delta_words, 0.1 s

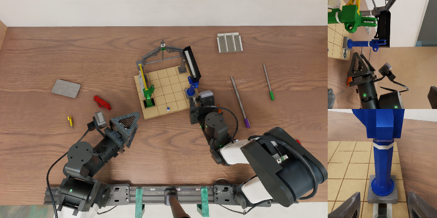R 130 707 290, -25 32 92, 97 1 26, 46. L -87 579 160, 64 18 74, 15 -98 10, 92. Camera 784, 0 94 33, 100 0 0

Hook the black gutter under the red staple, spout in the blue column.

R left 2 away 7 tipaway 0 open 1 L right 0 tipaway 0 open 1
